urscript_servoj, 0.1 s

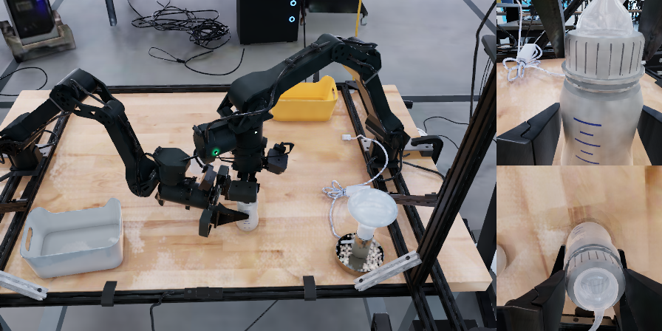R joints 29 121 104 -72 0 -142, -191 -98 109, 0 -1 -100, -99 14 0, 38. L joints -20 141 66 69 -7 0, -191 -97 58, -24 -97 -10, -97 24 1, 46. Camera -873 -73 813, 74 -3 -68, -3 -100 1
servoj([0.5087, 2.1159, 1.8092, -1.2637, -0.0082, -2.4739]) # right
rq_move(133) # right
servoj([-0.3483, 2.4696, 1.1606, 1.2030, -0.1150, -0.0002]) # left
rq_move(106) # left

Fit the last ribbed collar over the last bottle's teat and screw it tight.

servoj([0.5061, 2.1156, 1.7935, -1.2446, -0.0167, -1.9966]) # right
rq_move(255) # right
rq_move(253) # left
